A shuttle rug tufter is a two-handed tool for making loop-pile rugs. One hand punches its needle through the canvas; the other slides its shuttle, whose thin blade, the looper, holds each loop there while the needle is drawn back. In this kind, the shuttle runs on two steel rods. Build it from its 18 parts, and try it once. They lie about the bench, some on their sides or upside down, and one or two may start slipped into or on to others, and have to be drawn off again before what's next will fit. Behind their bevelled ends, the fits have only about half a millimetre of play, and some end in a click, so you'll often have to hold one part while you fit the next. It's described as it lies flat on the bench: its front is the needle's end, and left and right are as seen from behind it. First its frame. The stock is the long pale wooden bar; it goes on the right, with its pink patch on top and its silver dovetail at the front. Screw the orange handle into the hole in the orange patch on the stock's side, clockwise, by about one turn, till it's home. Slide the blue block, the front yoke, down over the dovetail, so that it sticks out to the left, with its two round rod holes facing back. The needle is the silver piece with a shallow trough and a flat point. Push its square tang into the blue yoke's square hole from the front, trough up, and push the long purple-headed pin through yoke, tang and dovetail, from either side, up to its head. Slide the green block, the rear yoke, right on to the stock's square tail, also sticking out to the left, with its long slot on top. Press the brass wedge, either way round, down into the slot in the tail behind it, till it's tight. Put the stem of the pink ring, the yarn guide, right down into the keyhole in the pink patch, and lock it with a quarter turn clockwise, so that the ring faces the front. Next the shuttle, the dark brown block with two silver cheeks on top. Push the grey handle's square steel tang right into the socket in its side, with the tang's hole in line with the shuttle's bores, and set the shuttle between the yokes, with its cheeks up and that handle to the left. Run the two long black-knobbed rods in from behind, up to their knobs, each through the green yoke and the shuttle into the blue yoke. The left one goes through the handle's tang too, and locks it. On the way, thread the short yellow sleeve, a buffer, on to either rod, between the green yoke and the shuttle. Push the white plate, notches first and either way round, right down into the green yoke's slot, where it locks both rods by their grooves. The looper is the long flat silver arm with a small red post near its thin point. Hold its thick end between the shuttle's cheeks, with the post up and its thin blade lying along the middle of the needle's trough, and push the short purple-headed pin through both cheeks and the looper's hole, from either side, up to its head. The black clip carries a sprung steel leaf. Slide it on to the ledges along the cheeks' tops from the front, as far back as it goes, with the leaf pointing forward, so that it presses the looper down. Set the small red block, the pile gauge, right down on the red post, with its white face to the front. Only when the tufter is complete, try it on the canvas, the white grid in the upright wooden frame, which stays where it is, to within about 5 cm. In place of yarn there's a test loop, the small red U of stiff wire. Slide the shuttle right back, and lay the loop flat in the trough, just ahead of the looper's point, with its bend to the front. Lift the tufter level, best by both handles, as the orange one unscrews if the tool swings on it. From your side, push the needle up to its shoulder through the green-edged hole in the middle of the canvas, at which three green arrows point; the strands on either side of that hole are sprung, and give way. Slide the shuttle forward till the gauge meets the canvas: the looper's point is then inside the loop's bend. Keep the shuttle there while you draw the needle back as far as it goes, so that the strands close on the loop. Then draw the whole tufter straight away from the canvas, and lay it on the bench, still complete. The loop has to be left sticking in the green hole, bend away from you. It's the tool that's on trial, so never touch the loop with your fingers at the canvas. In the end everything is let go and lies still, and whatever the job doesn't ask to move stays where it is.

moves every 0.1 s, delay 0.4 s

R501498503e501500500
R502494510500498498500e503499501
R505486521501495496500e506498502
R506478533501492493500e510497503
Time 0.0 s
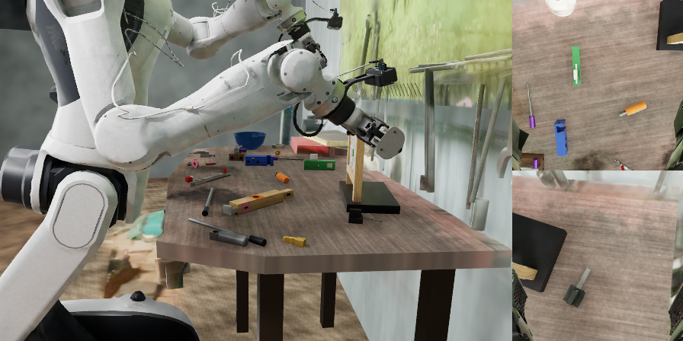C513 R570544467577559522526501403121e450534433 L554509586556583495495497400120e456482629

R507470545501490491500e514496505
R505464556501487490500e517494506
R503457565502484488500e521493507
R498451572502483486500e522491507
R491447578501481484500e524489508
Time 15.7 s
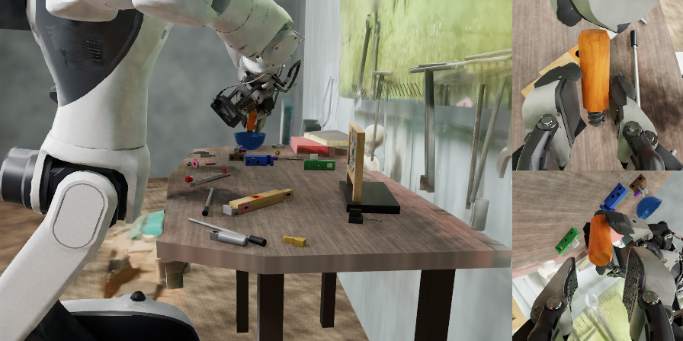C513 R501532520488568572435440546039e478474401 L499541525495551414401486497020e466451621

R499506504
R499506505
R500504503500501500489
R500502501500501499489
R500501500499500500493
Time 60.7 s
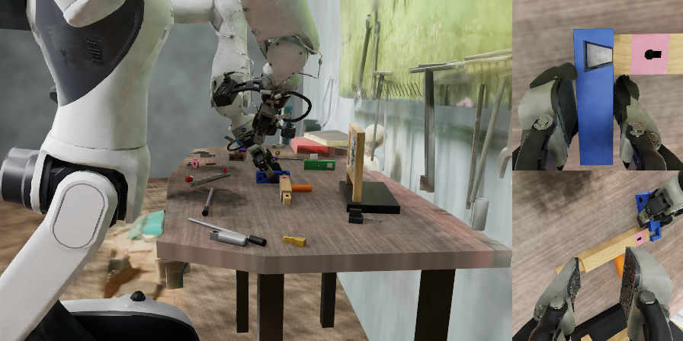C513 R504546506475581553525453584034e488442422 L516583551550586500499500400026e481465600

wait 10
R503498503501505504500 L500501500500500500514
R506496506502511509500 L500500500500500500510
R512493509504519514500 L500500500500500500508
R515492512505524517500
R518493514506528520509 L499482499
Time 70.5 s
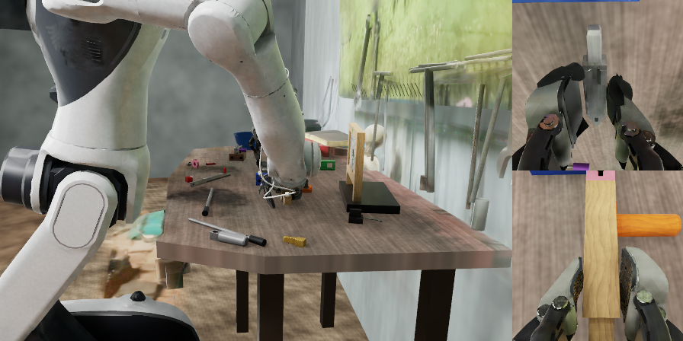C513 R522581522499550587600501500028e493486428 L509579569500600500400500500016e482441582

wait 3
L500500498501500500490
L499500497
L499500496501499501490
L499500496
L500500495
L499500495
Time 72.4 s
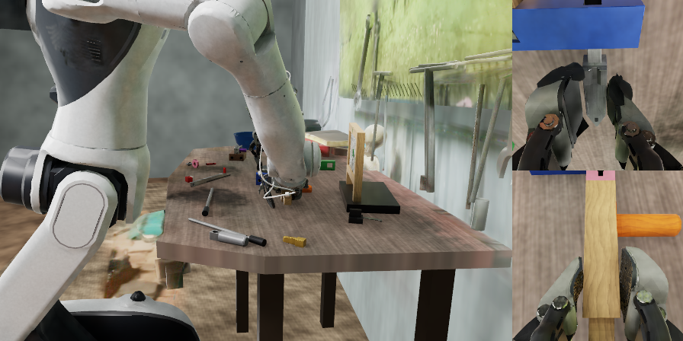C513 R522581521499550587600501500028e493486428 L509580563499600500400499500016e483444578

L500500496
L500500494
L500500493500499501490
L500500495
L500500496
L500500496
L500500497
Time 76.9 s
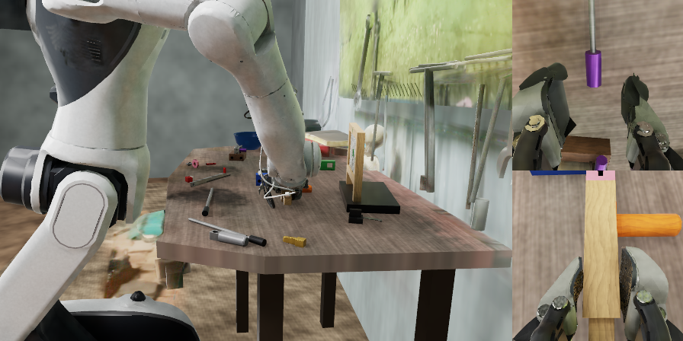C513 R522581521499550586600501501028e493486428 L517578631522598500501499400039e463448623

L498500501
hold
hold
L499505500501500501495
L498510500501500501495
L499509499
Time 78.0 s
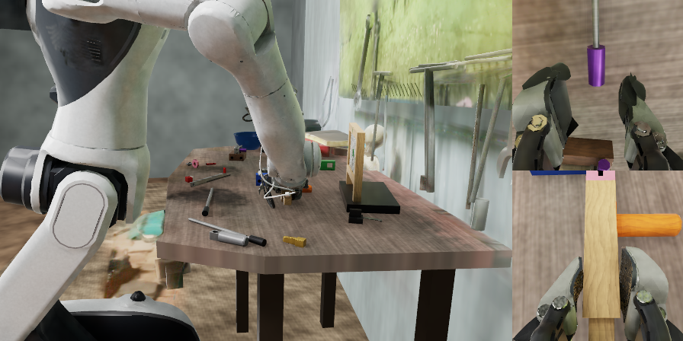C513 R522581521499550586600501501028e493486428 L515581631520598500502500400034e464450623

L502505499500500500493
L503506499500500500493
L502505499
L502502499500500500476
L502500499500500500477
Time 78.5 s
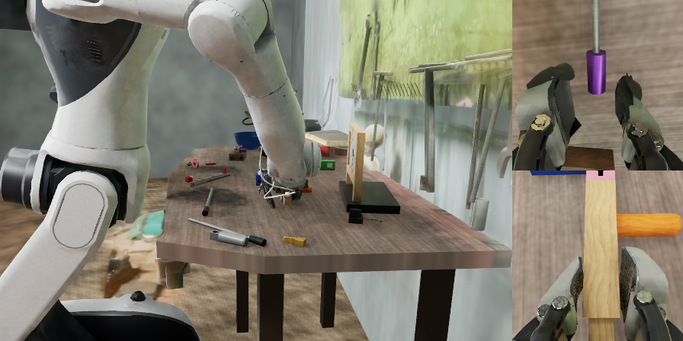C513 R522581521499550586600501501028e493486428 L514584631520598500502500400029e465452623

L502500499500500499487
L502500499500500499487
L501500499500500500487
hold
hold
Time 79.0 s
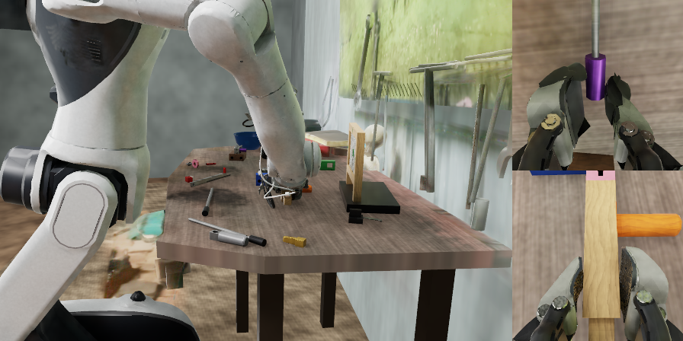C513 R522581521499550586600501501028e493486428 L515586631520598500502500400014e465453622

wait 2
L501489500
L501478500
L490479491498500498490
L477486482497499497490
L468492476496498497490
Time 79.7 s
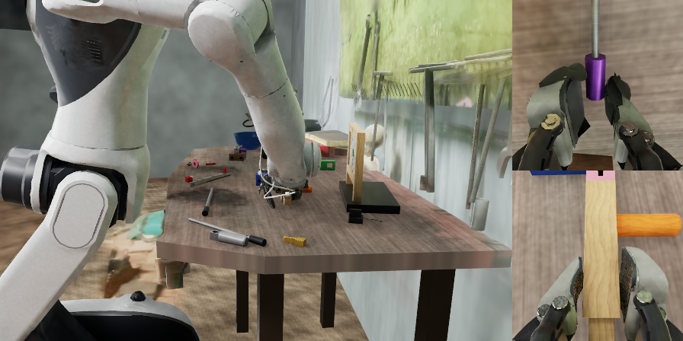C513 R522581521499550586600501501028e493486428 L515585631520598500502500400014e465453623

L480494484497499498490
L480494484496499499490
L478493480496499497490
L470493475496499497490
L480495483497499499490
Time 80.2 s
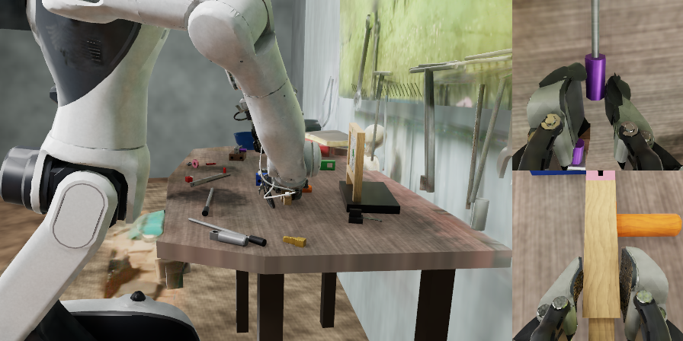C513 R522581521499550586600501501028e493486428 L508578624524597497503497400014e459444626

L481496483497499499490
L478496479497498498490
L469497473496498499490
L480497482
L482498481498499499490
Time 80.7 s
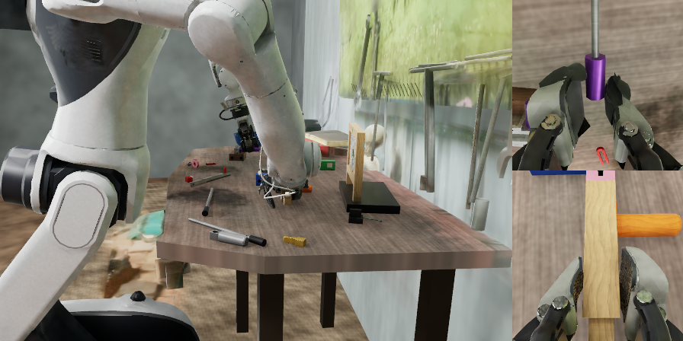C513 R522581521499550586600501501028e493486428 L498575616528596493504491400014e453440629

L480498477498499498490
L471499470497499500490
L481499481
L483500479498499500490e494506506
L481500474e495510507
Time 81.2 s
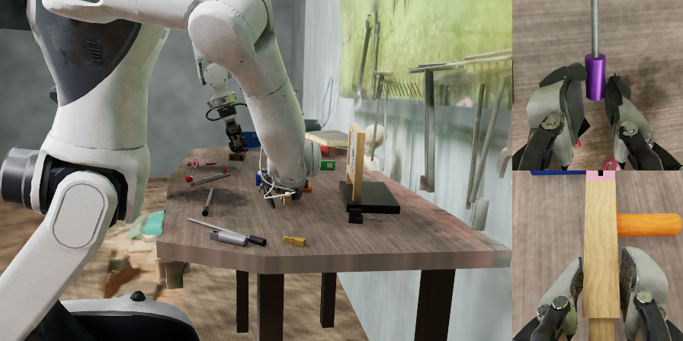C513 R522581521499550586600501501028e493486428 L488574606531594490507488401014e448439632

L476500465497498500490
L484500477
L486500476
L487500471500500501490
L482500462
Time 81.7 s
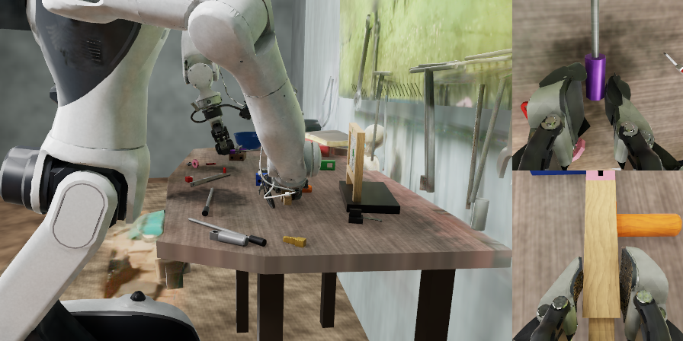C513 R522581521499550586600501501028e493486428 L478573594532594489508486401014e446442634

L488500474499500501490
L491501473501501502490
L494501468503501502490
L492501458501502503490
L494501472
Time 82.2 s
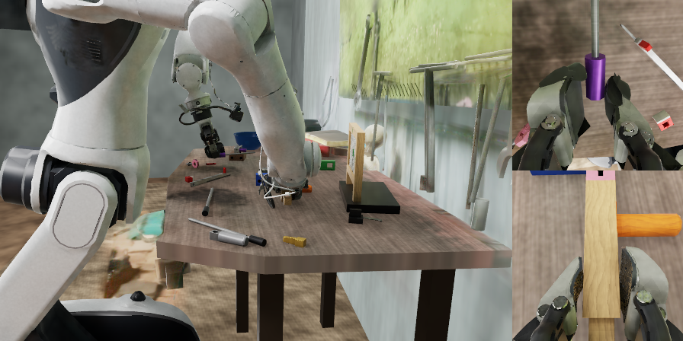C513 R522581521499550586600501501028e493486428 L471573581532594489510485402014e449449634

L498502472502503501490
L501504470505503502490e536515469
L502504463503505502490e540512461
L503503475502504501490
L503504482502503501490
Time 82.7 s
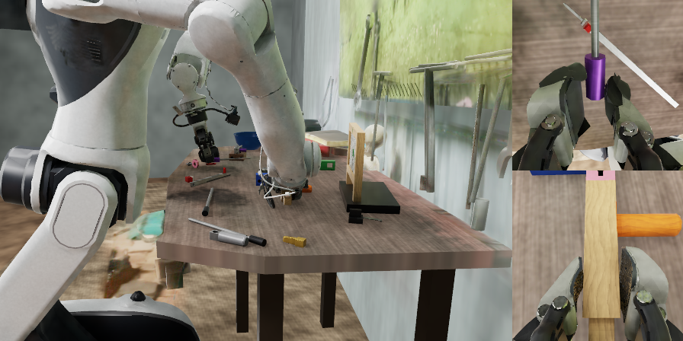C513 R522581521499550586600501501028e493486428 L469574568528596493510490401014e459458629

L503506485502502501490e521500471
L503506485502502500490e522496467
L504504490503503500490
L503504492
L502503493e510494480
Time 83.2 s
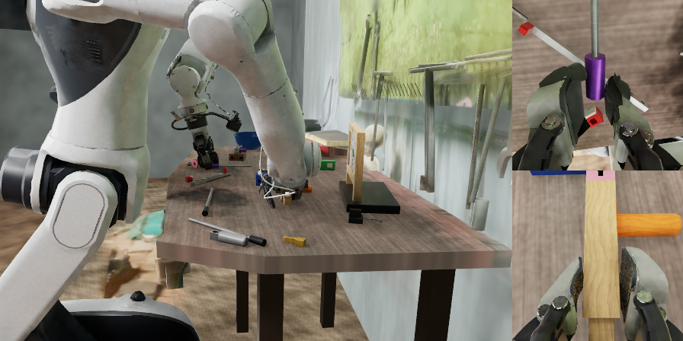C513 R522581521499550586600501501028e493486428 L469576556525597497505496400014e472463616

L501504495501501500490e511492478
L504504498
L503505498
L501506497501500500490
L500504498e506496484
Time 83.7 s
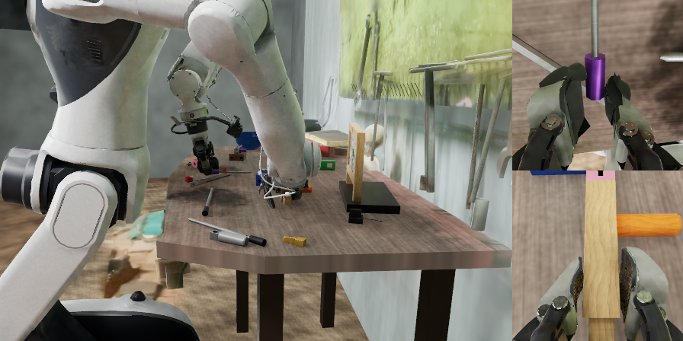C513 R522581521499550586600501501028e493486428 L470579551523597499503498400014e479463604

L500501498e505493487
L502500501
hold
hold
hold
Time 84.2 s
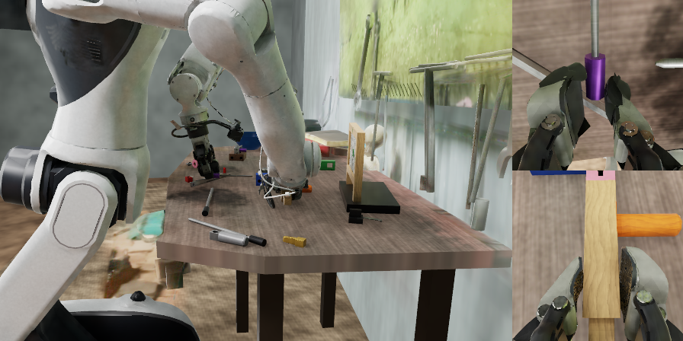C513 R522581521499550586600501501028e493486428 L471581549524597500502500400014e481462598

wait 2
L501500501
L502500501
L504501501
L505501502500501500490
L505500502e501493495
L505500501e502493494
L506500501
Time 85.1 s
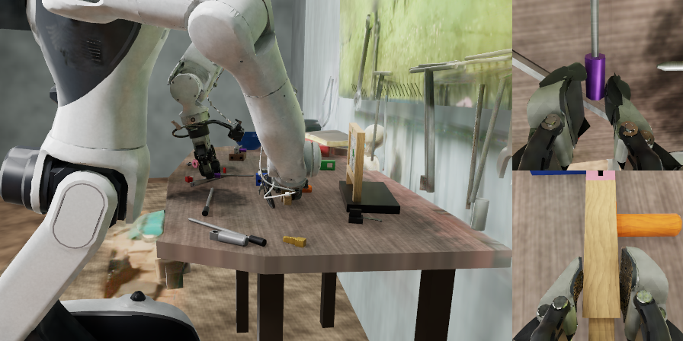C513 R522581521499550586600501501028e493486428 L471581550524597501502500400014e482461597

L507500501
L508500500
L506500499
L503499499
L502499499
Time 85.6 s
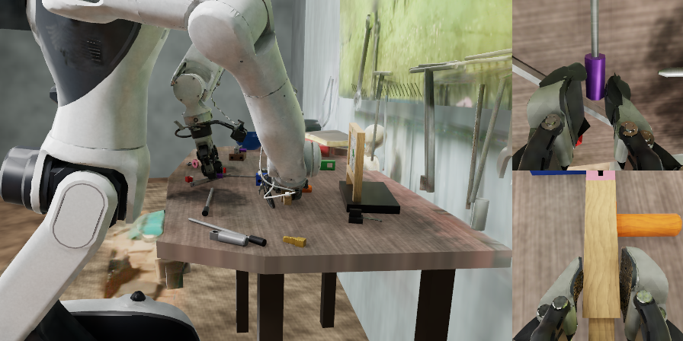C513 R522581521499550586600501501028e493486428 L473581550523597501501500400014e482459596

hold
hold
hold
L503500499
L506500500
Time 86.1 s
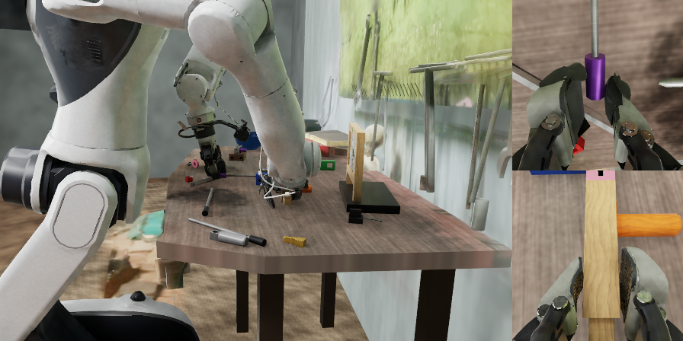C513 R522581521499550586600501501028e493486428 L475581550524597501501501400013e482458596

L510500500
L512500500
L513500500
L513500500
L514500500
L513500500
L513500500
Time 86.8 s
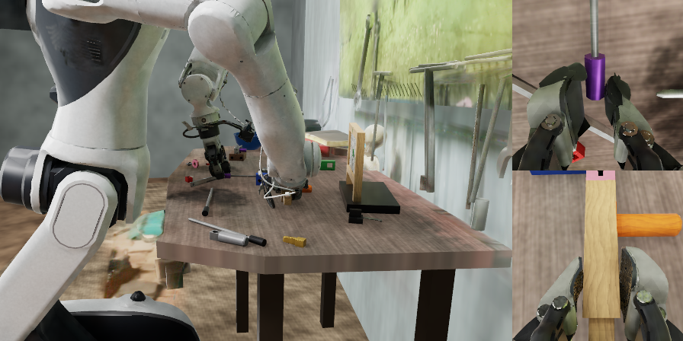C513 R522581521499550586600501501028e493486428 L479581550524597501501500400013e482457595

L513500500500501499490
L513500500
L513500500
L514500500
L514500500
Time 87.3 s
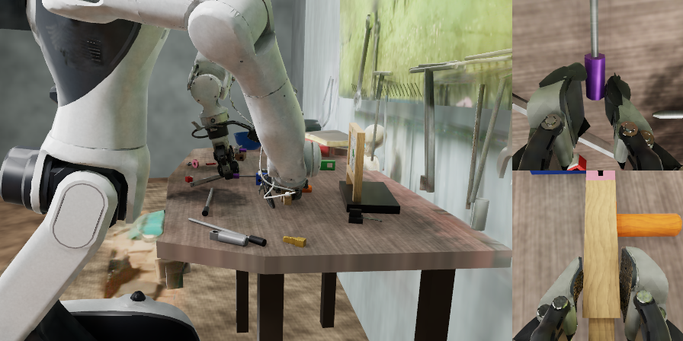C513 R522581521499550586600501501028e493486428 L485581551524597500501500400013e482455595

L514500500
L513500500
L509500500
L507500500
L507500500
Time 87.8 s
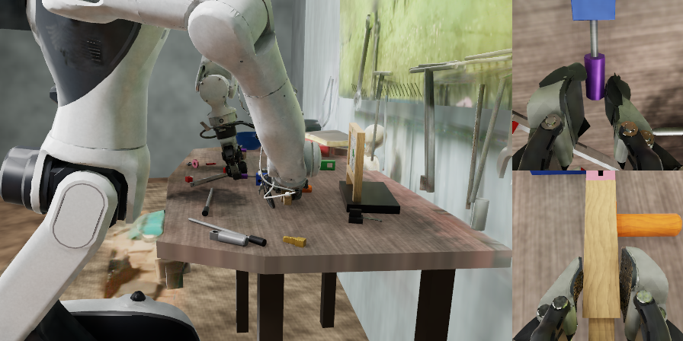C513 R522581521499550586600501501028e493486428 L491582551524597500500500400014e482454594

L508500500499500499490
L506500500
L506500501
L508500501
L506500500
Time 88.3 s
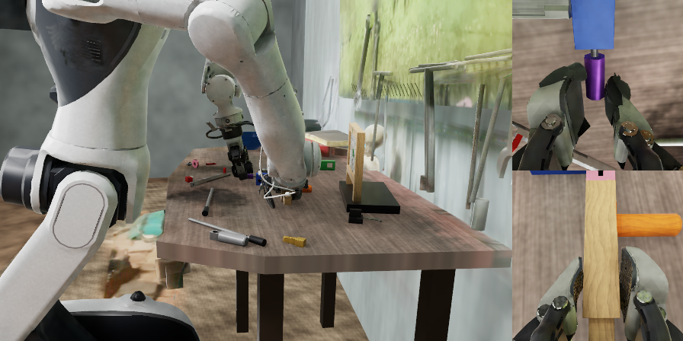C513 R522581521499550586600501501028e493486428 L495582550525597500500500400013e482453593

L505499501
L504499501
L504499501
L504499501
L504499501
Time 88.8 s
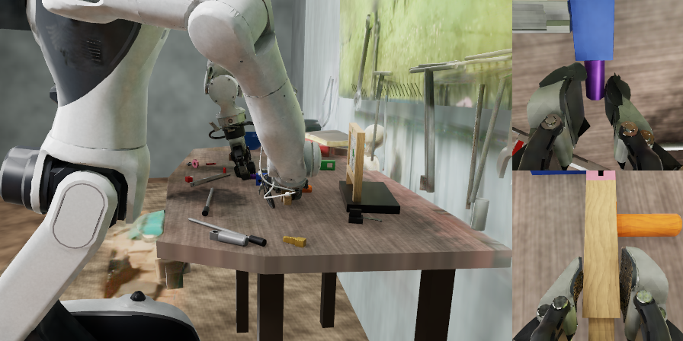C513 R522581521499550586600501501028e493486428 L496582550524597499500499400013e482453593

L504499500
L503500500
L503500500
hold
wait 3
L500500500500500500514
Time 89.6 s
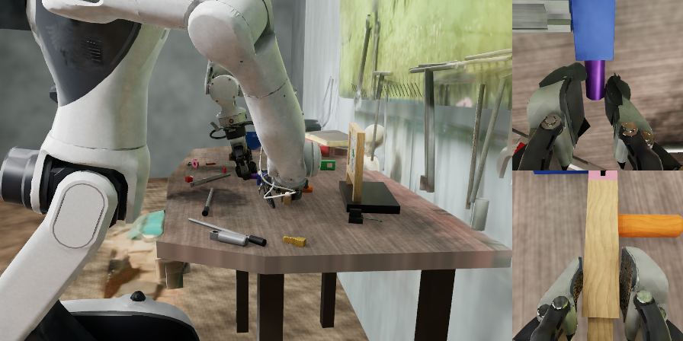C513 R522581521499550586600501500028e493486428 L497582551525597499500499400013e482453593

L500500500500500500510
L499500500500500500508
L494501500
L495484500
L497466500
L499459515499501491500
L496463530499501483500
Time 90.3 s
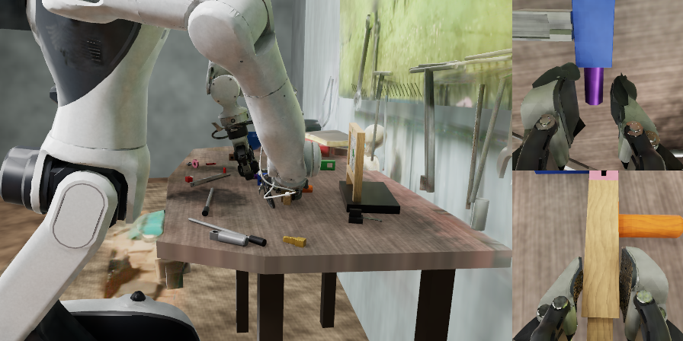C513 R522581521499550586600501500028e493486428 L498581551527596499500499400022e482452594

L491478534500500486507
L497489526500501490507
L502493524500501490505
L503493524500500490500
L509496527500500489507
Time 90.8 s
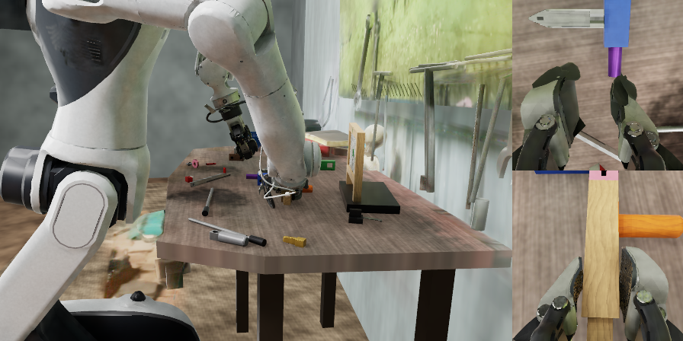C513 R522581521499550586600501500028e493486428 L498567558540591498498499400024e476442602

L517499529500500488507
L519501531500499489500
L522502528500500490506
L526503526500500491505
L528503526500499491500
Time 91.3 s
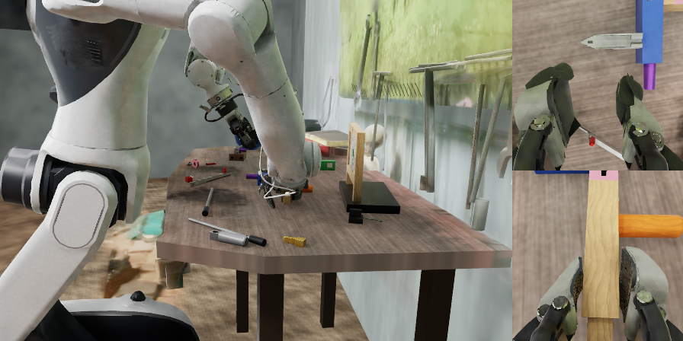C513 R522581521499550586600501500028e493486428 L502562569559581496495499400033e472441610

L529505524500499491500
L530508523501500492500
L530509522501500493500
L530511521500500493500
L529514519500500494500e502522504
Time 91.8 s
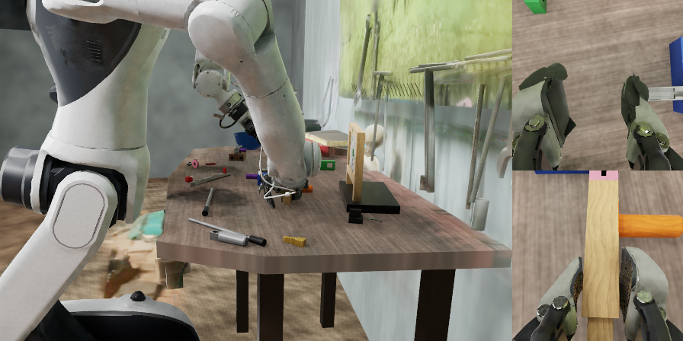C513 R522581521499550586600501500028e493486428 L516562581573568495495498400040e470445614

L527514517501500494500
L524513515500499495500
L519513512500499496500
L516511508500500497500
L512509506500501497500
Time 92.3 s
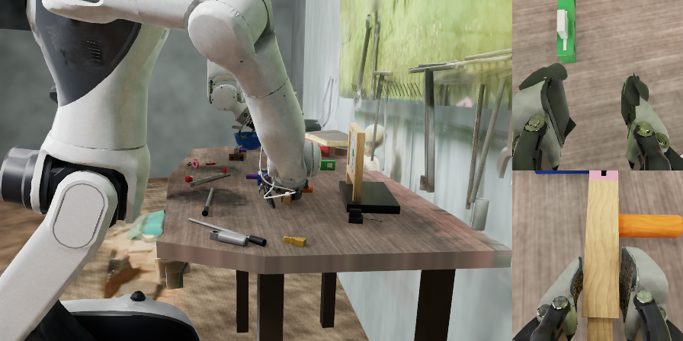C513 R522581521499550586600501500028e493486428 L531567590581558494494500400040e472453615

L509506505
L506506504
L506505502500500499500
L505505502
L504505502500500499500
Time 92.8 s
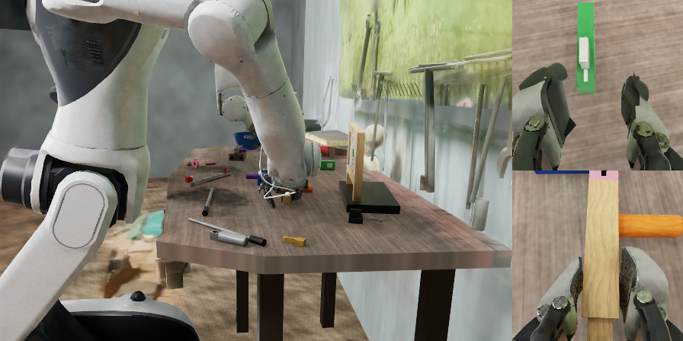C513 R522581521499550586600501500028e493486428 L540571596585553495494500400040e473461614

L505504502
L505505502500500499500
L504504502
L501503501
hold
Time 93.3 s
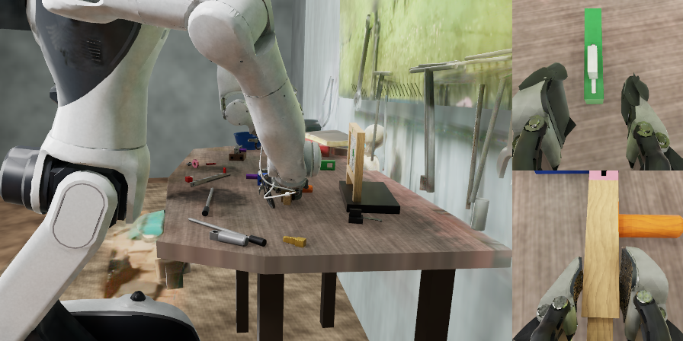C513 R522581521499550586600501500028e493486428 L543573597586551495494500400040e473464614

hold
L499501499
hold
L499506499
L499511499
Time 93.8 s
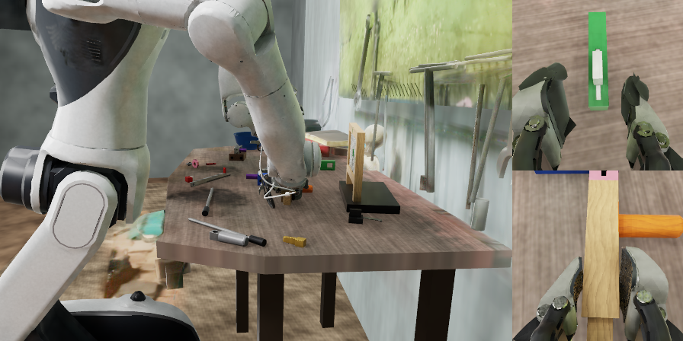C513 R522581521499550586600501500028e493486428 L545574598586550495494500400040e474465613

L499509500
L500507501500500499493
L500507501500500499493
L499508500500500500495
L500507500
L501504500
L500504501500500500494
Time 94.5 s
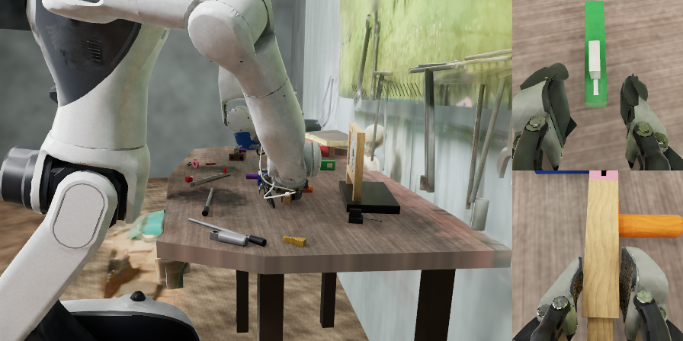C513 R522581521499550586600501500028e493486428 L545578598586550495494500400036e474469612

L500505501500500500494
L500505501
L500502500500500500472
L500501500500500500472
L500501500500499500482
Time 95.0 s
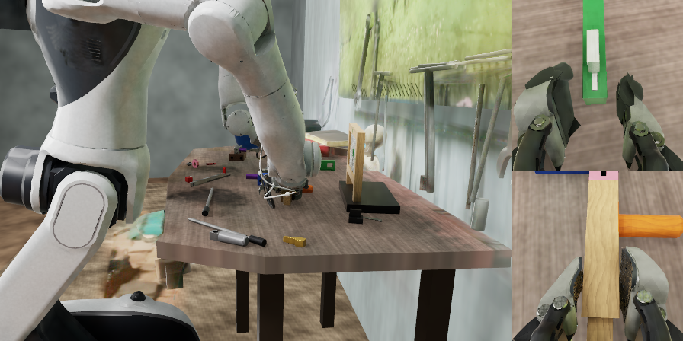C513 R522581521499550586600501500028e493486428 L544581597586550494493500400030e474471612

L500501500500499500482
L499501500500500500482
hold
hold
hold
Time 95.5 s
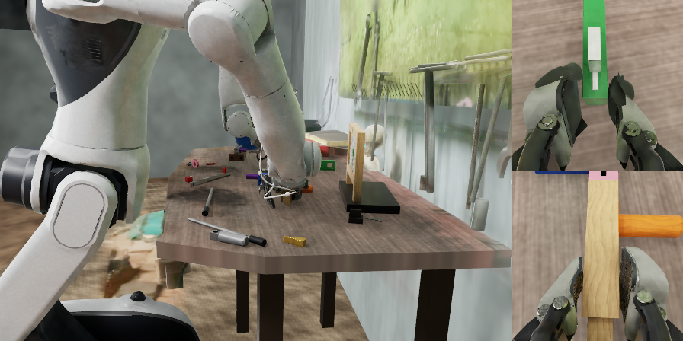C513 R522581521499550586600501500028e493486428 L545581597587550495494500400019e474472611

hold
R500500500500500500514
R499500500500500500512
R500500500500500500510
hold
R502480499
R503460499
R507457499500510508500
R509468498498518517500
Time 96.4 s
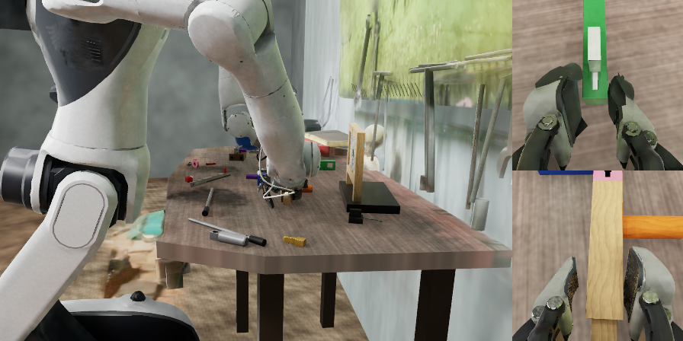C513 R521581522498550587600501501038e493485428 L545581597587550495494500400019e474473611

R506475495497522523500 L500490500
R508473495496524525500 L500479500
R509471494495526526500 L496472479503505502490
R508470494496527526500 L493471458506511504490
R508470494496527527500e490487483 L489473444506514506490
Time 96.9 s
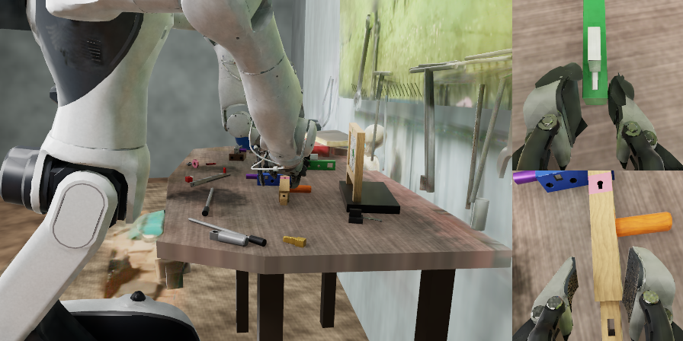C513 R521572518502556583597520484038e492476420 L544581597586550494494500400019e474471611

R508471493495527528500 L490473445506514505490
R509469494495528528500 L489473445506514505490
R508470493495528527500 L489473444506514505490
R508470493495527527500 L490473444506514505490
R508471493494527527500 L490473443507514505490
